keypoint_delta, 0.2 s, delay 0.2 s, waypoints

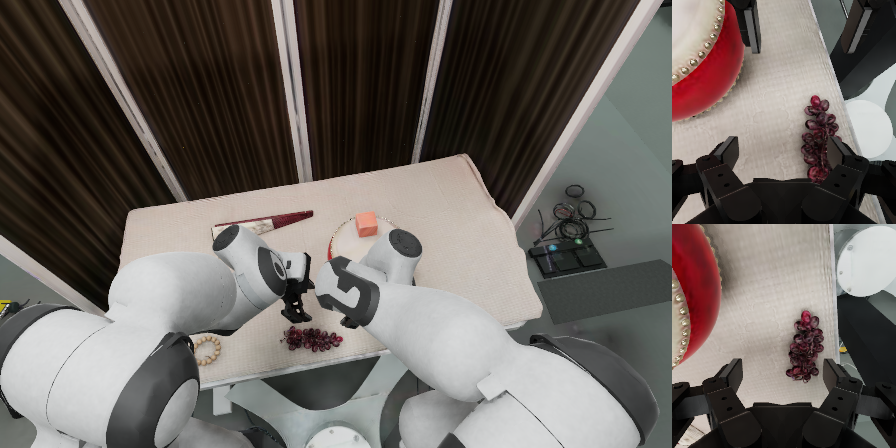R 1 960 389, -34 94 0, -5 -2 -100, 73. L -93 984 411, 44 90 -5, -7 -3 -100, 80. Camera 1106, -2 83 55, 100 2 0

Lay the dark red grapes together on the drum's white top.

R481526485497500503500501494 L479522481510493497515492496
